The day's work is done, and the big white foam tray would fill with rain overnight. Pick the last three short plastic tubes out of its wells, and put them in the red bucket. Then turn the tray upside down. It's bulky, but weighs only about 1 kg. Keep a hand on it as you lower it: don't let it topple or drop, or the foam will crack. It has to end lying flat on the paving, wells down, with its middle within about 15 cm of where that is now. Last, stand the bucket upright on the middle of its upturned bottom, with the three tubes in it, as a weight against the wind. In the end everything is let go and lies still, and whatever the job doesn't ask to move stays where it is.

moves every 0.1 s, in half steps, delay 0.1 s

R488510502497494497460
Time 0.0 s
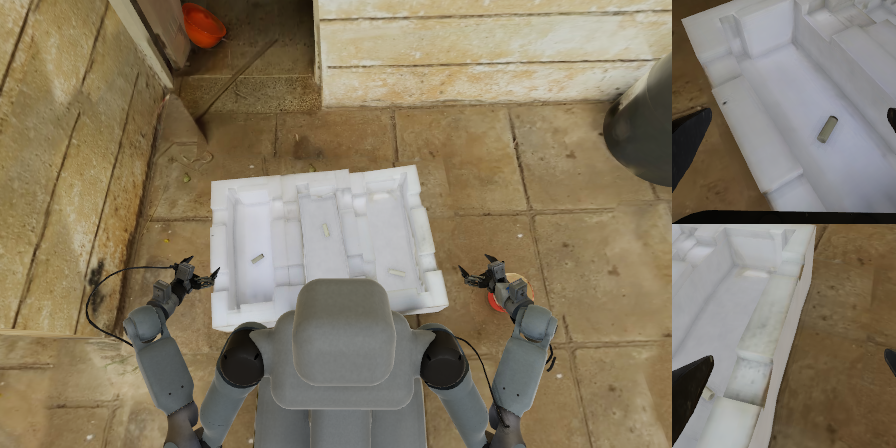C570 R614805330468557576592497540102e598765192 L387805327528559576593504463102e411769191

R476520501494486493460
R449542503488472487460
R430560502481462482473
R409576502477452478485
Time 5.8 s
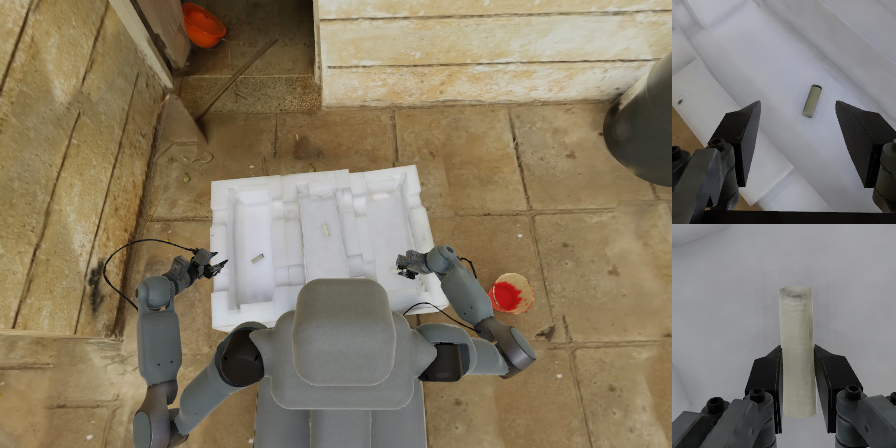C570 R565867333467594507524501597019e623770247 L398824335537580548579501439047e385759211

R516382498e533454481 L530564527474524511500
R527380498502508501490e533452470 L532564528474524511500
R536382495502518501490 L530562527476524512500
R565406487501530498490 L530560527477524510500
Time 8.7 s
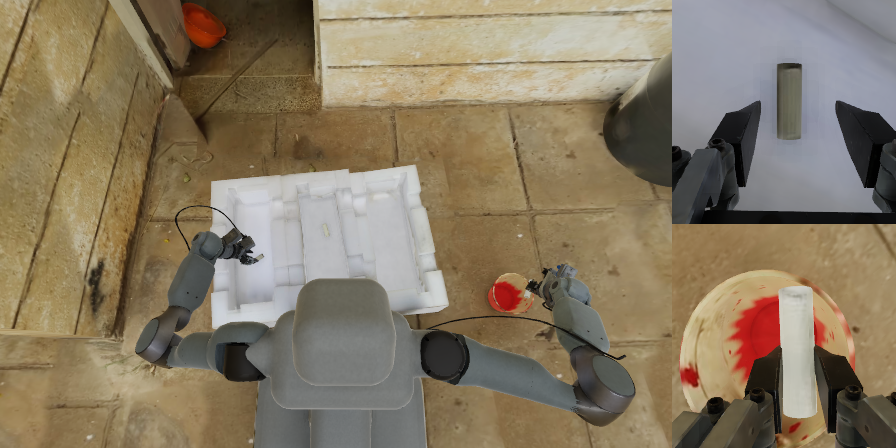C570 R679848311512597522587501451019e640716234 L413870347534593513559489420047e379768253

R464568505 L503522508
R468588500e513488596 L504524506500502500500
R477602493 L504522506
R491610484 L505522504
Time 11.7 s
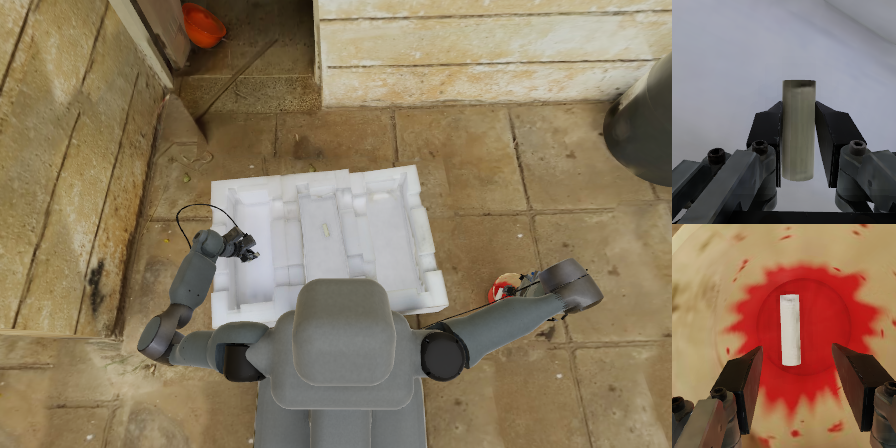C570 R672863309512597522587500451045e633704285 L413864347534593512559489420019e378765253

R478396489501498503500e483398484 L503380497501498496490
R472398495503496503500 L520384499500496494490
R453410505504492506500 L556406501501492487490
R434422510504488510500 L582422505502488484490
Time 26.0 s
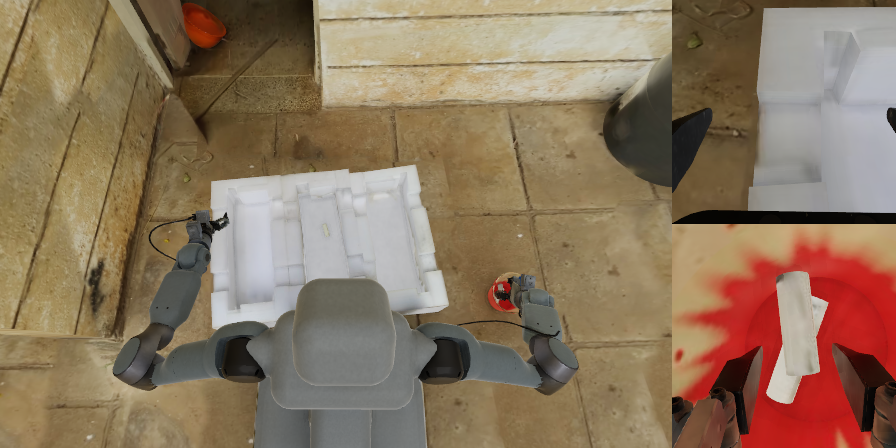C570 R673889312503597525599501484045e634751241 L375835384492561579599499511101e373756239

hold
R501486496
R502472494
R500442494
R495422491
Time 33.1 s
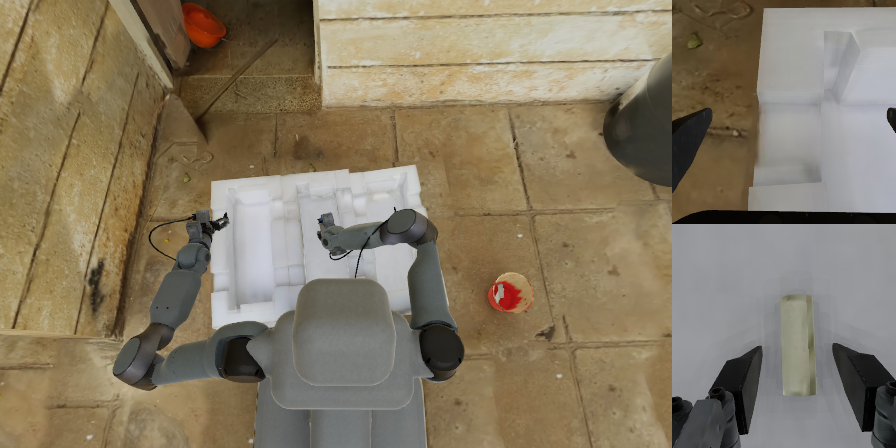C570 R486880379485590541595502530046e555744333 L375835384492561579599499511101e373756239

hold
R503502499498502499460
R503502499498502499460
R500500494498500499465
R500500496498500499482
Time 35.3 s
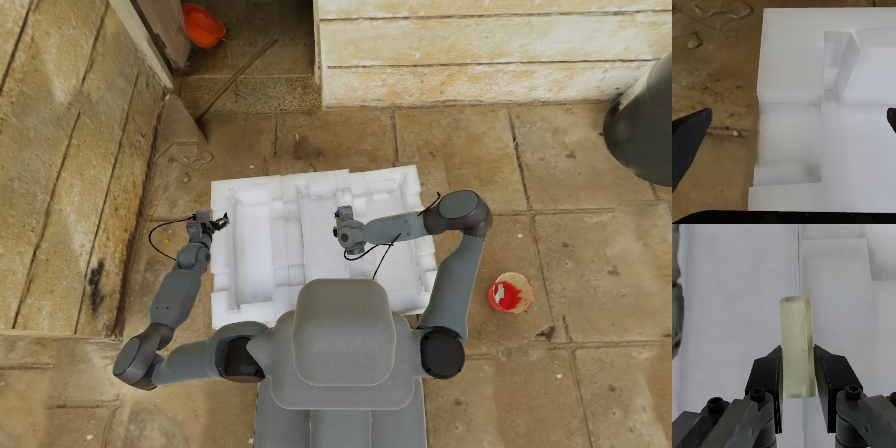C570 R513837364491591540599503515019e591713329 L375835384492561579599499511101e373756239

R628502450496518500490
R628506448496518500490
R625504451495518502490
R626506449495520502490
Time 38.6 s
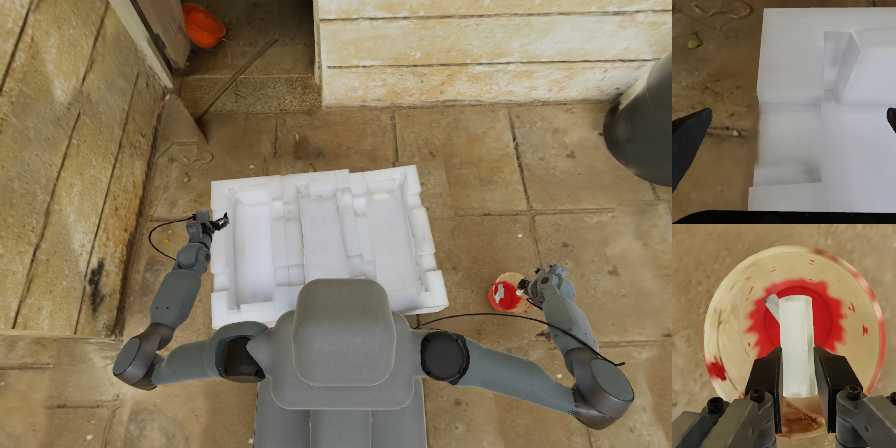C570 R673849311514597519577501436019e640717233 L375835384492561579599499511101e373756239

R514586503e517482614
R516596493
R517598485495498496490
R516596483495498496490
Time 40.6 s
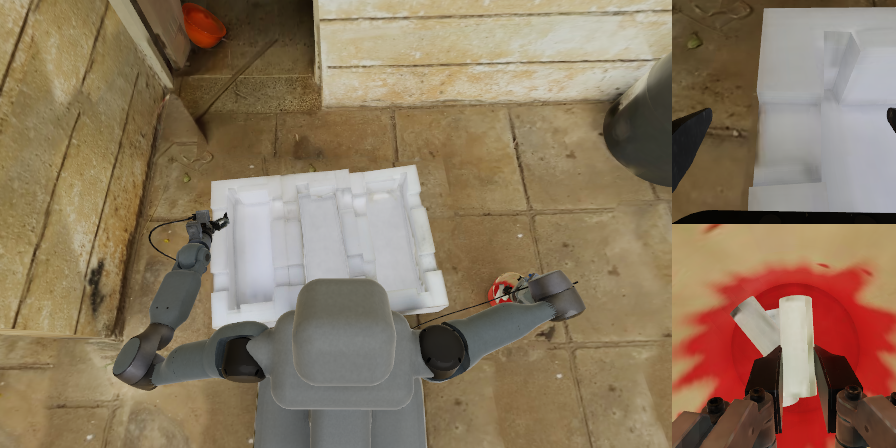C570 R677885311517597519577499436029e635727283 L375835384492561579599499511101e373756239

R489504500499500502524
R482506508500498504509
R479506509
R478506511
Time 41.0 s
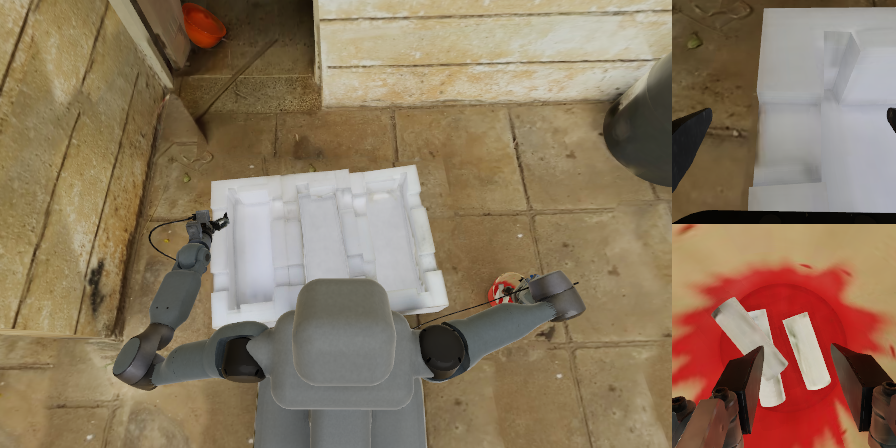C570 R678884310517597518576499435044e635727283 L375835384492561579599499511101e373756239

R478506511
R478506511
R477492510
R475478507
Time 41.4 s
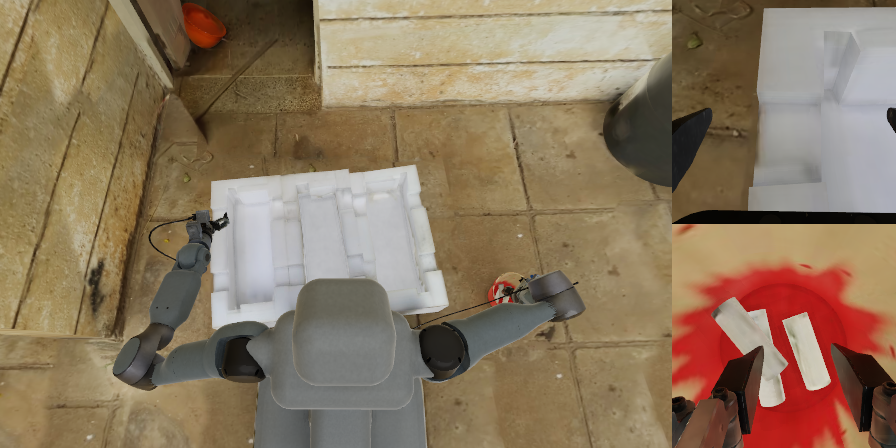C570 R676883311515597519577500436044e636723279 L375835384492561579599499511101e373756239

R480448501
R494424489
R488406493
R481438503
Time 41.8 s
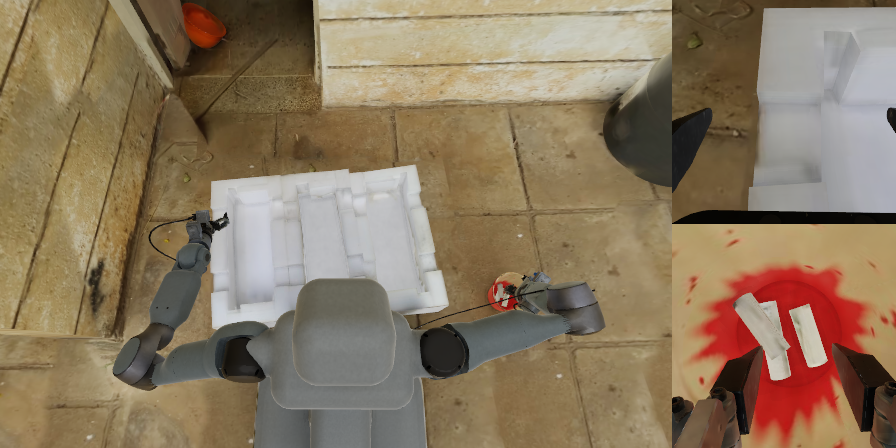C570 R676869308516597517578498437045e639718265 L375835384492561579599499511101e373756239

R475434507505502504500
R477402504
R473378519511504500500e469558302
R464364557518492499500e472510387
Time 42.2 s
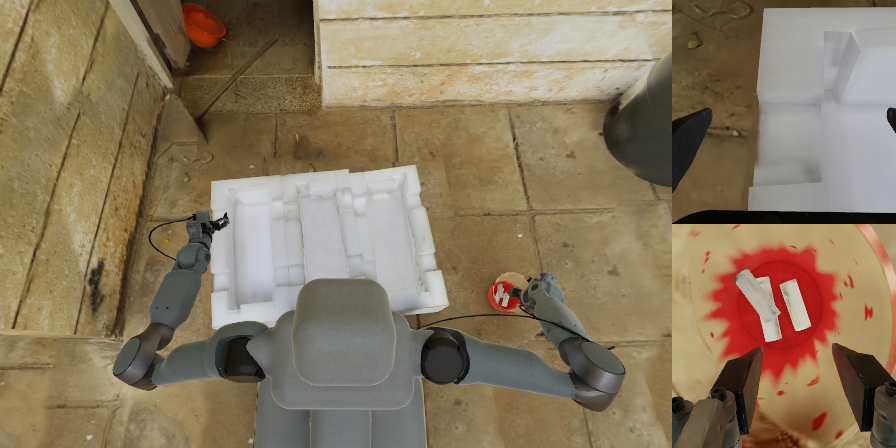C570 R672851308515597518578500437045e639722230 L375835384492561579599499511101e373756239

R456388556516488498500
R433428566515482495500
R419450584517478494500
R404476595519476497500e514474536
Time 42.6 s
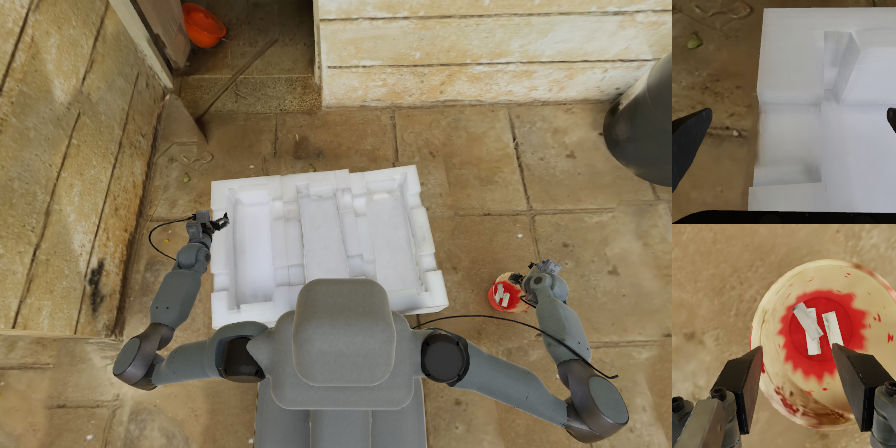C570 R661838319515594529584503445045e637722222 L375835384492561579599499511101e373756239

R403488603519476495500e521470560
R396500598517476496500
R398504595517476496500
R399502595517476496500
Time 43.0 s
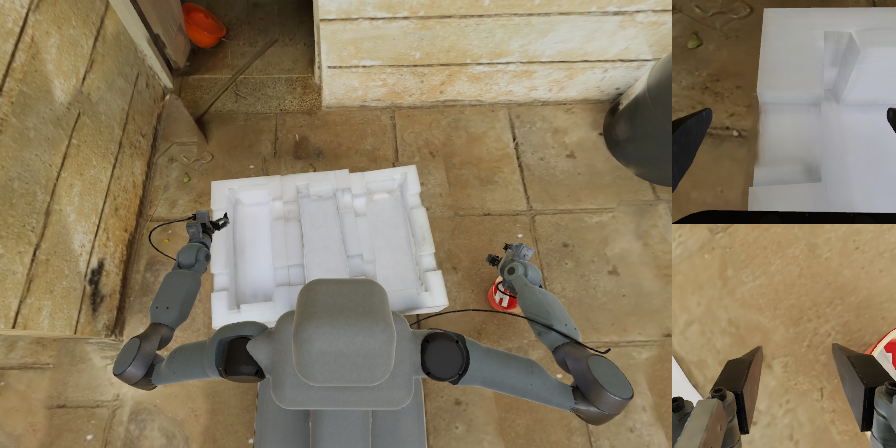C570 R643836341513588545592506460045e640718234 L375835384492561579599499511101e373756239

R399500597517476496500
R400500598517476494500
R401502596517476494500
R401506592517476496500
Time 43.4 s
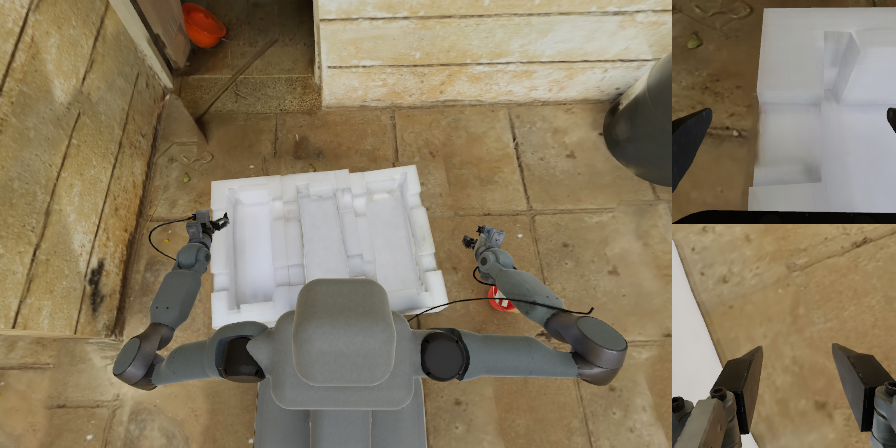C570 R622835363508581558597507477045e641715256 L375835384492561579599499511101e373756239

R405506591517478496500
R409506593516478493500
R408504595516478493500
R409500599517478494500
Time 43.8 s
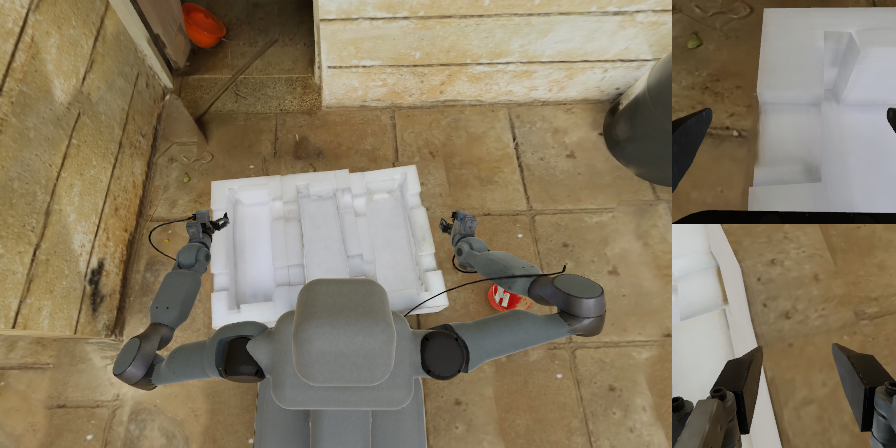C570 R602836383500573568600505494045e636714279 L375835384492561579599499511101e373756239

R411500600519478495500
R421502589517480494500
R433502577515484495500
R456500556510488497500
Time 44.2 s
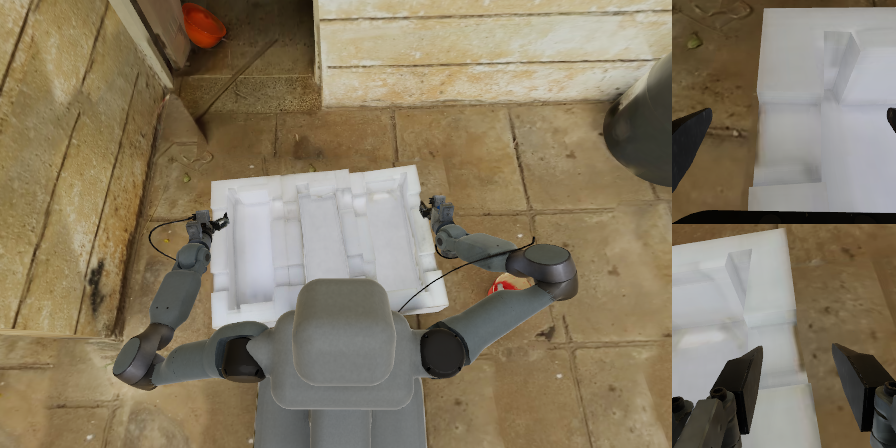C570 R585836401492564576600502509045e628717297 L375835384492561579599499511101e373756239

R472500538505492498500e470496542
R493500519e481490527
R498498506
R506498500
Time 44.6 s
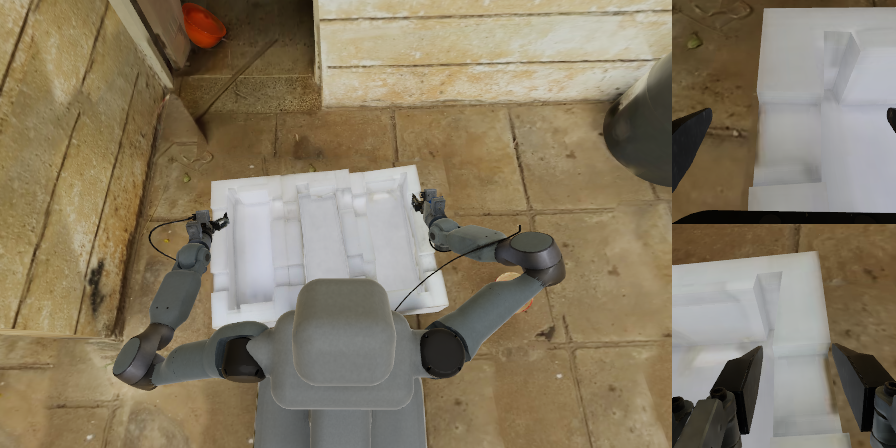C570 R581836406490563577599501513045e624717303 L375835384492561579599499511101e373756239

hold
hold
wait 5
R499506504500500500540 L499504504
R498510510500500500540 L499510508497500501500
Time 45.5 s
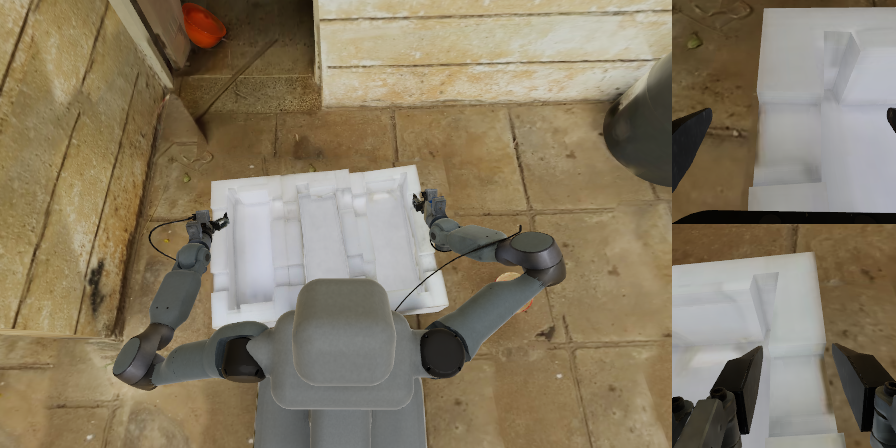C570 R582836406490562578599500512056e623718304 L375835384492561579599499511101e373757240

R498522521496500499540 L497522518493500501500
R499526530494500498527 L495528528492500499500
R500534539492500499515e461510543 L492538536492500499500
R502544544492502499506e455514549 L490546537489498500500
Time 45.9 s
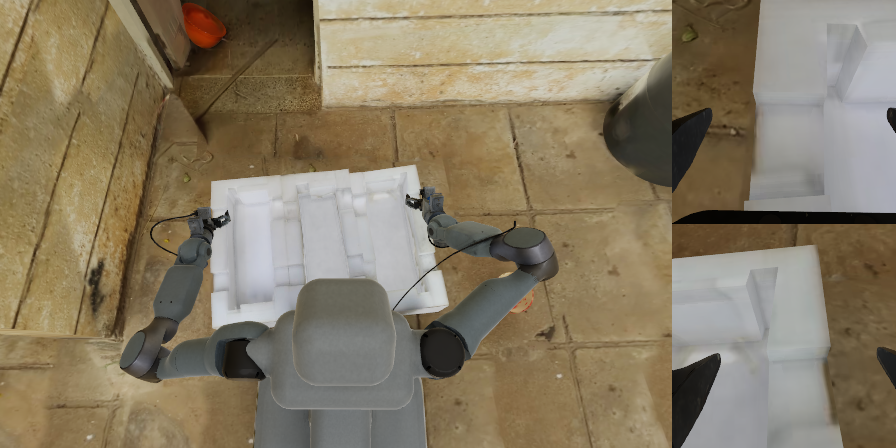C570 R581841411490566575599501512100e619720309 L374841389492565575599500510101e375762246

R504552543491500496500 L490554535487498499500
R505560536489500496500 L491556538487500499500
R505564536486502497500 L491564533486500499500
R500566537486500497500 L492568531486498499500
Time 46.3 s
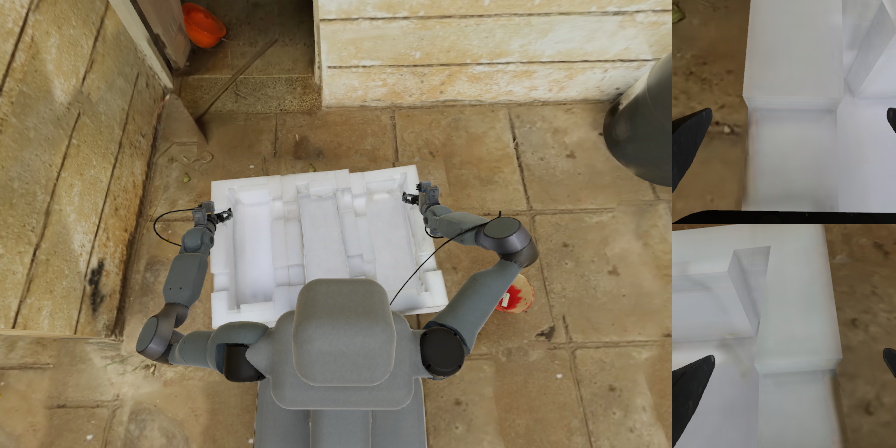C570 R580855419491573567599501512100e608726318 L374854397493573568599500511101e381769259

R504558534488500497500e442534537 L490562526487498499500
R506552528490502498500e442530533 L491554522487500499500
R509536521493500495500 L490538515491498501500e510498545
R508526512 L494524510494498500500e503492531
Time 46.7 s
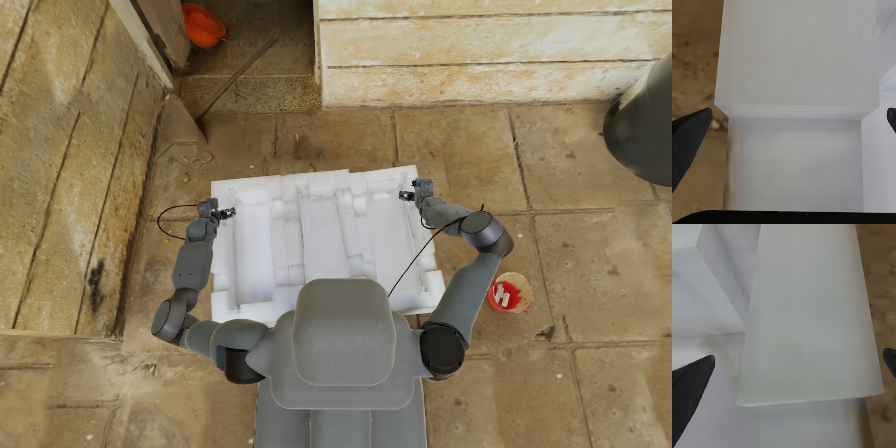C570 R580864423492578563599500512100e600731323 L373863401493578563599500511101e385772267

R504512506 L495514502
R500506500 L495504502
hold
hold
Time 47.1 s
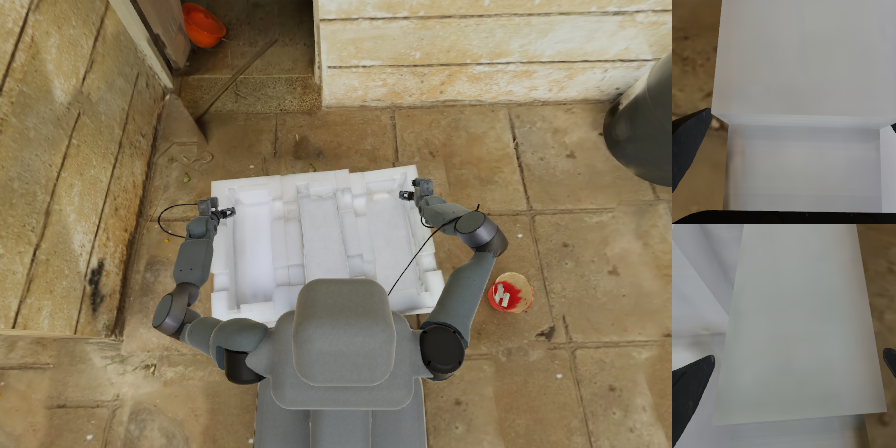C570 R581865424493578563599500512100e598733324 L372865401493579561599500511101e385771271

hold
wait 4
R500500500499500502460 L500500500500500500460
R500500500499500502460 L500500500500500500460
R502500501500500500460 L500500500500500500460
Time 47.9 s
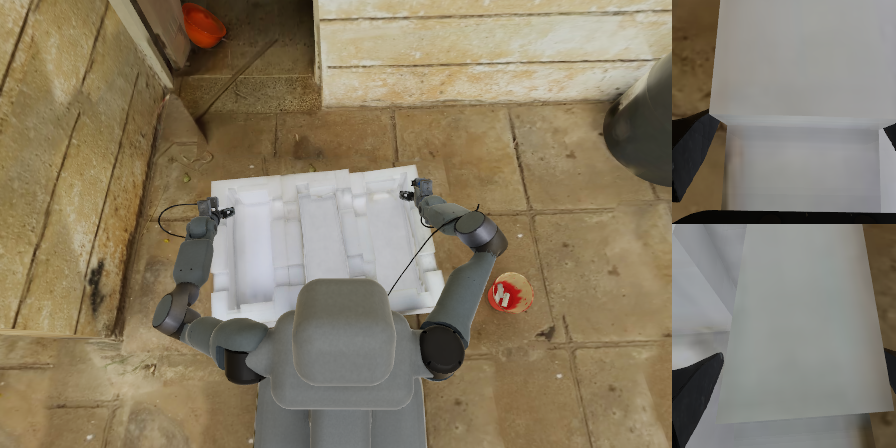C570 R580865424492578562599500512072e598734324 L372865401493579561599500511072e385771271

R502500501500500500460 L500500500500500500460
R502500501500500500460 L498500499500500500460
R504500500499500497460 L498500499500500500460
R504500500499500497460 L498500499500500500460
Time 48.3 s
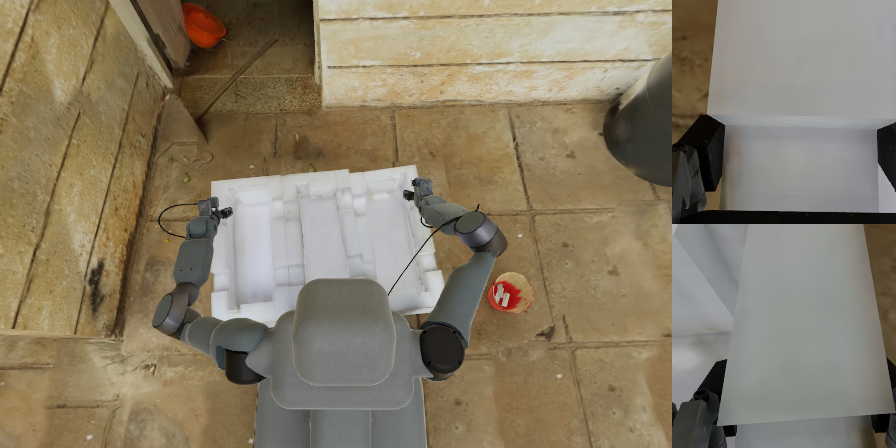C570 R580865424492578562599500512055e598734324 L372865401493579561599500511069e385771271

R503500499500500500460
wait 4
R507486499 L505486504
R512474498500502500490 L507472509502502501490
R520440499503504499490 L514440525504504501490
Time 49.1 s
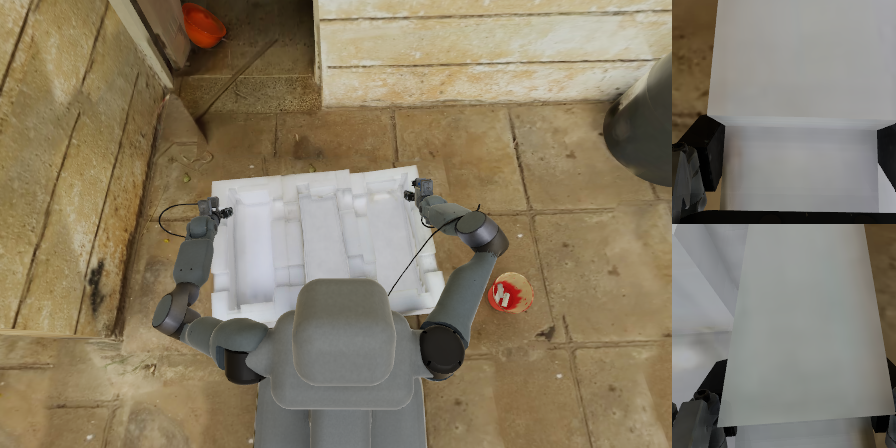C570 R582864423493579561599500512055e600730323 L374864401494579561599500510069e384770271

R521414502504506500490 L516414535506504502490
R530388501506506500490e542410480 L525384551508506501490
R532376500506506500490e547404469 L526370553508506501490e474456517
R535370499508508501490 L530362559508506501490e475452525
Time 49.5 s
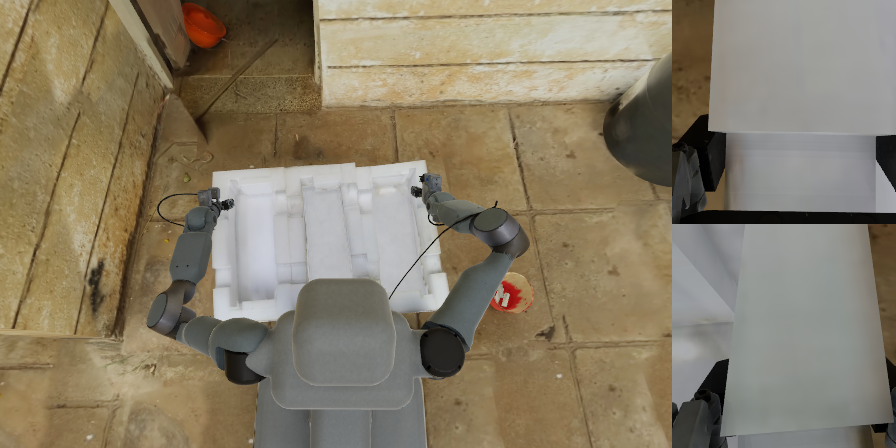C570 R589842421496576564600500507055e610715317 L380843409498578563600499506069e381764273

R535374494506508502490 L531362558507508503490
R529376497506506500490 L526366553509506504490
R525370508508506501490 L522366554512506503490
R514370519513504501490 L512364552514504503490
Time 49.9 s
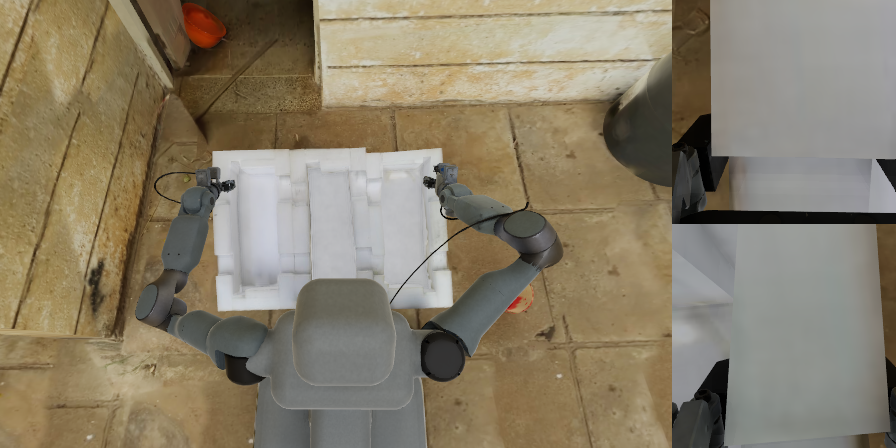C570 R595821420498575567600500502055e617702309 L386821418500575566600499501069e377756278

R510370530515502500490 L506366550514502503490e476428523
R502370538515502500490e525470460 L499368547516500504490e482438519
R499368545517500500490e520476465 L494364547518500503490
R495368550521500502490 L492368546521500502490
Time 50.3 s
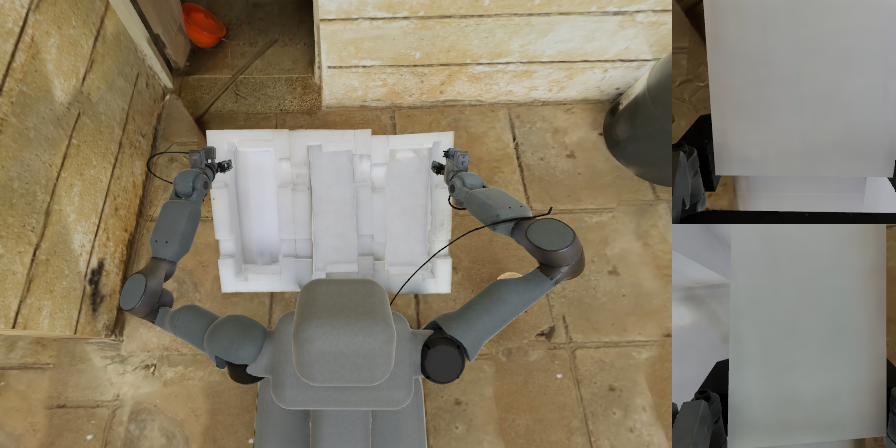C570 R597798426499568573600500501055e622695301 L388797427501568573600500499069e374745282

R496370552523500501490 L494374547523498501490
R498380553528500500490 L494382547527498502490
R499386556530502501490 L494386552530498501490e495472507
R498404553534502501490 L495404550534498501490e493478501
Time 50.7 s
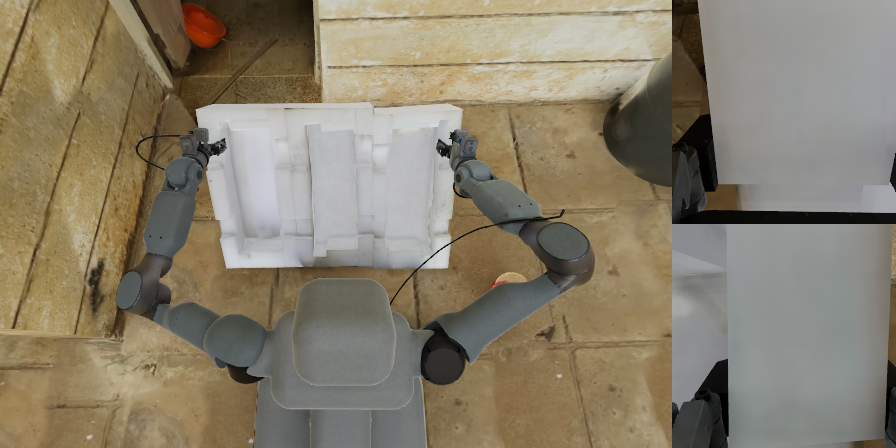C570 R597776436499555583600500501055e624692298 L388775436500555583600500500069e373742283

R498414553539500500490 L492418546538498502490
R500442543540500501490 L495442539540500501490
R500456539543500500490 L496462533540500501490
R502470533545500501490 L495480528543500500490
